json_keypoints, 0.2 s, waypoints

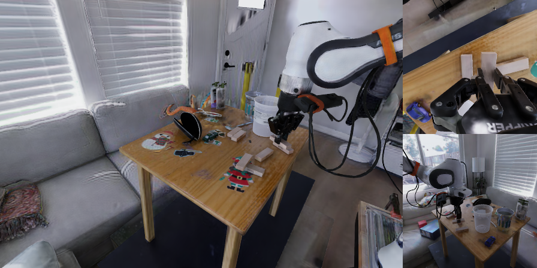R 431 -41 57, 0 0 -100, 50 87 0, 25. Camera 336 588 404, 48 -72 -50, -82 -57 2
{"arm": {"points": [430.5, -41.6, 177.1, 419.8, -60.6, 57.0, 442.0, -21.9, 57.2]}}

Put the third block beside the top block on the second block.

{"arm": {"points": [432.0, -37.3, 180.1, 426.8, -46.4, 60.1, 437.0, -29.1, 60.1]}}
